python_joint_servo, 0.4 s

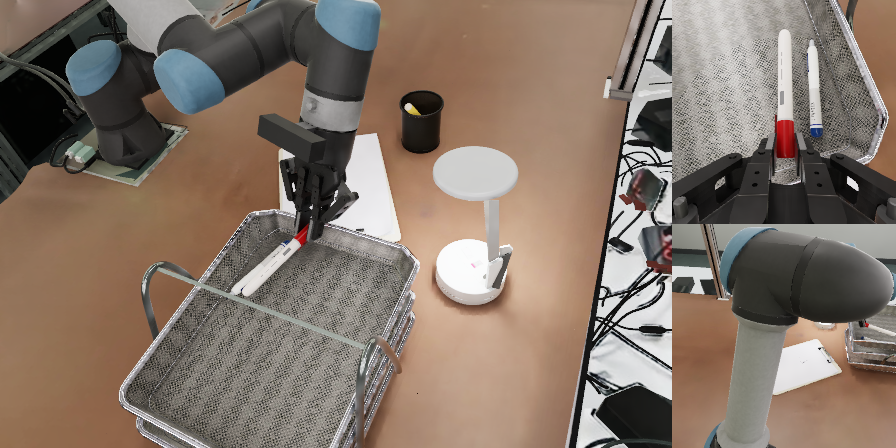R joints -203 -67 90 -116 -115 85, 597 -222 189, -13 -40 -91, -95 31 -1, 16. Camera 884 -623 729, -35 57 -74, 91 41 -10
arm.servo_j([-3.544, -1.166, 1.573, -2.022, -2.006, 1.480])
arm.gripper.move(0.016)

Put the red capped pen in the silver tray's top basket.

arm.servo_j([-3.538, -1.132, 1.607, -2.084, -2.020, 1.482])
arm.gripper.move(0.000)
